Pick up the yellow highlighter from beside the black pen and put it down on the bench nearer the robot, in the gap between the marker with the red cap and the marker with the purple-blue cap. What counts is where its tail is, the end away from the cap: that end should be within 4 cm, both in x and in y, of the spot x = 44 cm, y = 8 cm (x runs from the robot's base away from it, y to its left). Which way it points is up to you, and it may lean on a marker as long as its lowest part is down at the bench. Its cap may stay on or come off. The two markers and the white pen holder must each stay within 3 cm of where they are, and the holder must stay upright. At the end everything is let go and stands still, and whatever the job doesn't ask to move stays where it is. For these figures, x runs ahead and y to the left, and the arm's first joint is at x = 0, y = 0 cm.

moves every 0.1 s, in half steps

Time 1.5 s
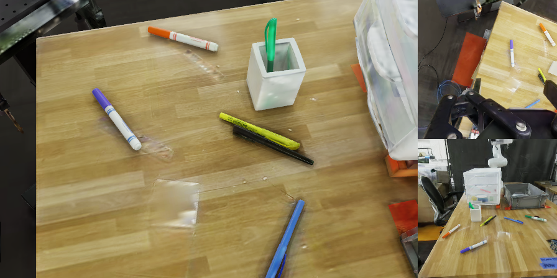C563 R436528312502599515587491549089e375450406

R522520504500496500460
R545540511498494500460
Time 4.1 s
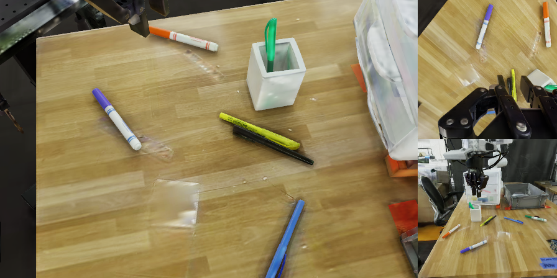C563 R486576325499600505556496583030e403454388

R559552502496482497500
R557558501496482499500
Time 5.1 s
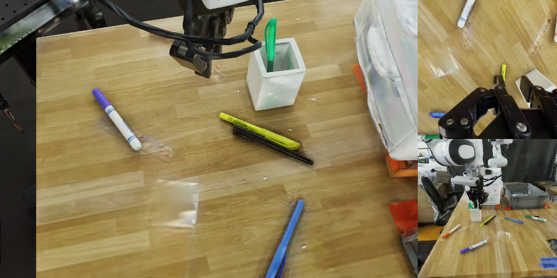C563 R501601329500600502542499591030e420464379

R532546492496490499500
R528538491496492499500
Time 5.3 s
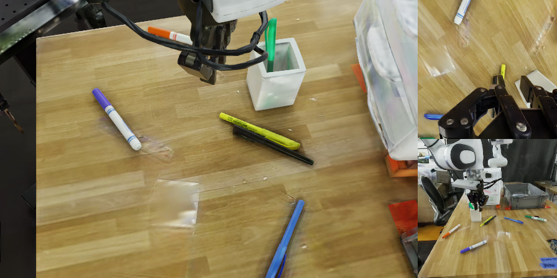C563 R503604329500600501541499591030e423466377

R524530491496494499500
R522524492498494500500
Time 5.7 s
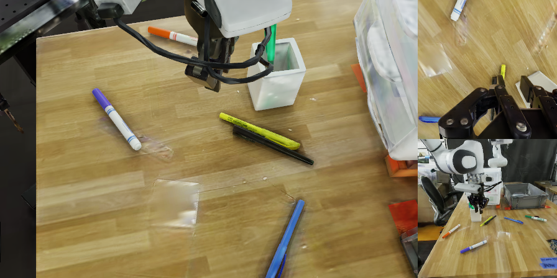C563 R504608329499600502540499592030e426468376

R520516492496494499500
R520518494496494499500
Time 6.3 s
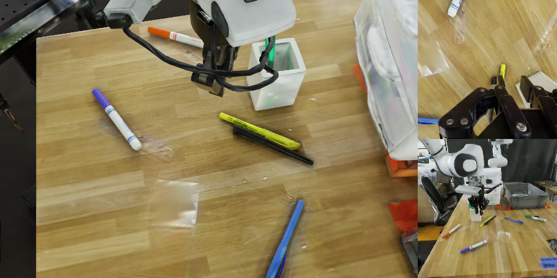C563 R505611329499600501539499592030e428470375

R512498492
R510498492
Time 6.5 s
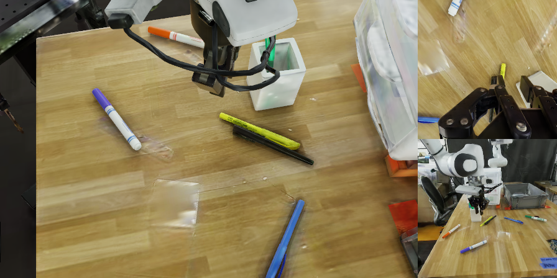C563 R506611329500600501539499592030e428470375

R509498494
R505500495
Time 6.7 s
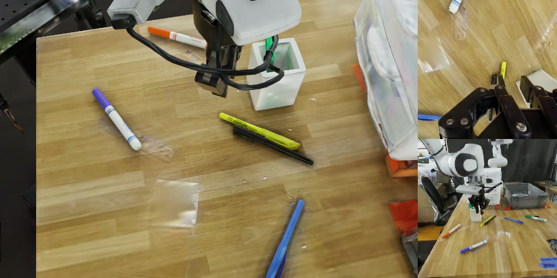C563 R506611328500600500538500593030e428470375

hold
hold
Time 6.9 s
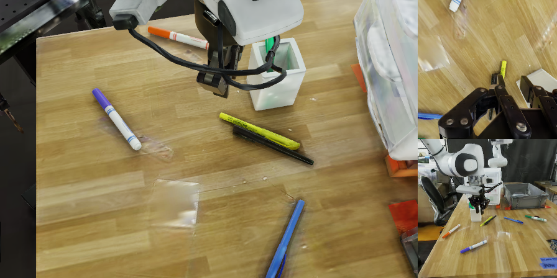C563 R507611328500600500538500593030e428470375

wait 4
R500522498500502500500
R500546498
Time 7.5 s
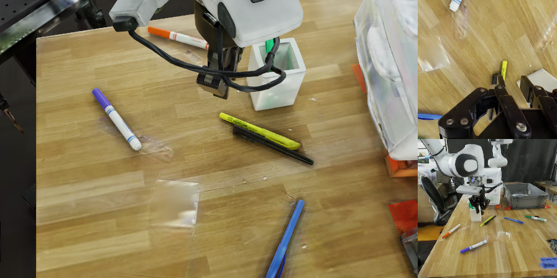C563 R507612328500600500538500593030e429471374

R502572498500506500500
R502584498500506500500
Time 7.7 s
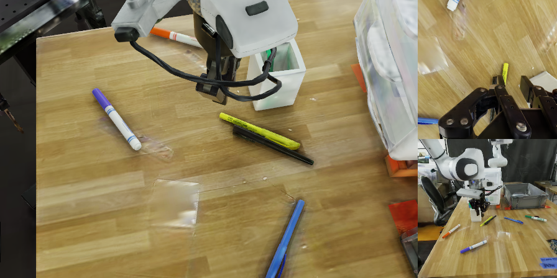C563 R506617328500600500538500593030e430473373

R505582497500506500500
R507556497500506500500
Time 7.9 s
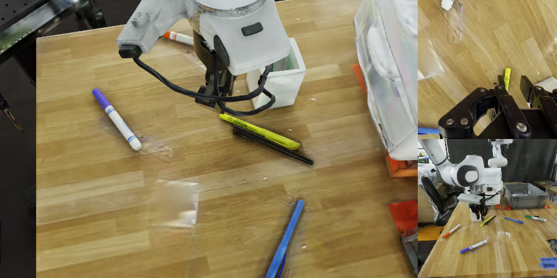C563 R506623328500600500538500592030e433476371

R509544498
R509534498
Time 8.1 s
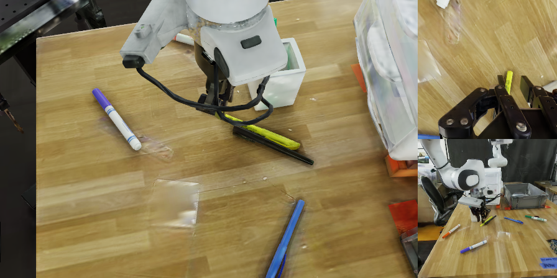C563 R506626328500600500539500592030e435479370

R506530499
R504522501
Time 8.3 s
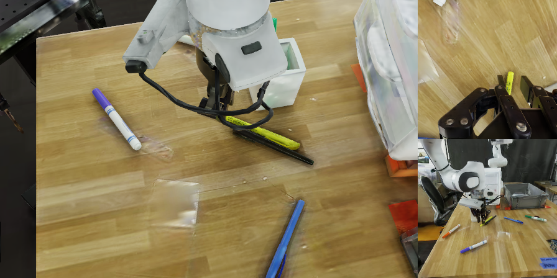C563 R507629328500600500539500592030e436480370

R504520501
R504518501
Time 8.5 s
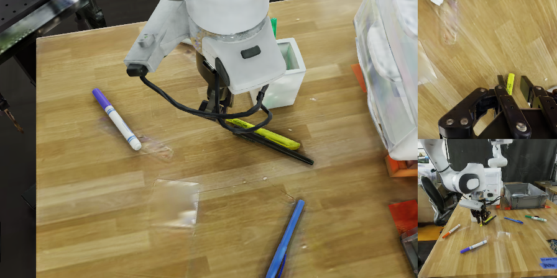C563 R507630328500600500539500592030e437481369

R504514501
R502514500
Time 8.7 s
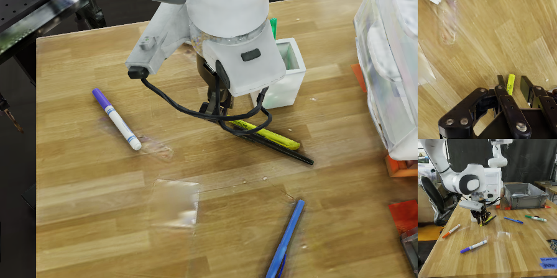C563 R507631328500600500539500592030e437482369

R502514500
R502512500
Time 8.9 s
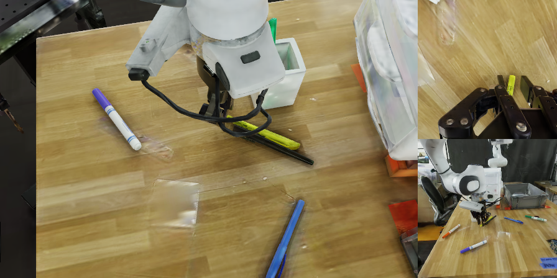C563 R507632328500600500539500592030e437482369

R502510500
R502508500
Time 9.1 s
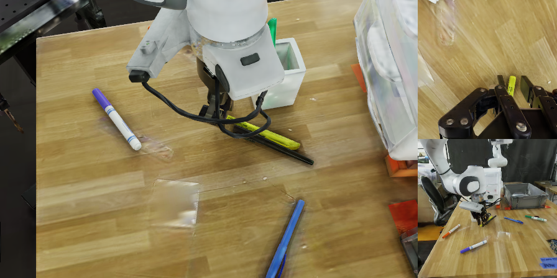C563 R507633328500600500539500592030e438483369

R502508500
R502506500
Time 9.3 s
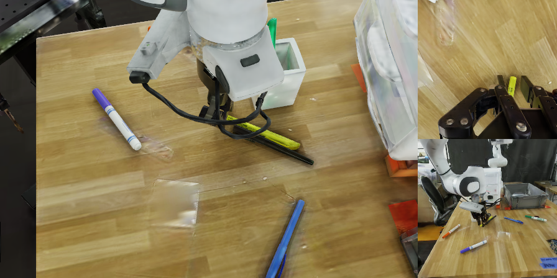C563 R507633328500600500539500592030e438483368

R502506500
R502504500
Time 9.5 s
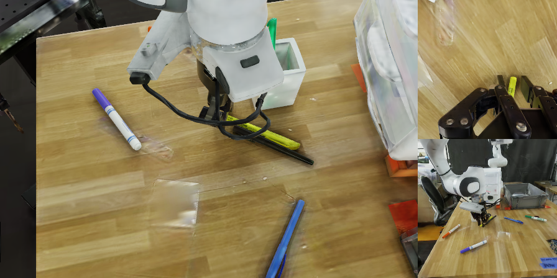C563 R507634328500600500539500592030e438483368

hold
hold
